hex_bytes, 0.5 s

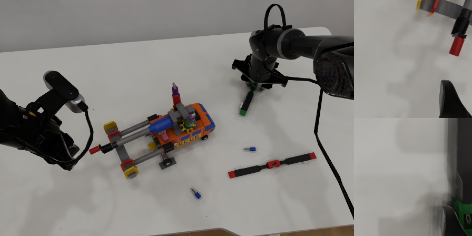R 221 704 532, 11 97 22, 90 -1 -43, 29. L -206 531 259, 19 95 25, 73 3 -68, 25. Camera 718, 0 86 51, 100 0 0

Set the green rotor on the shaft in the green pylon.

7FA7FA802800800800B52800800800800800800C05
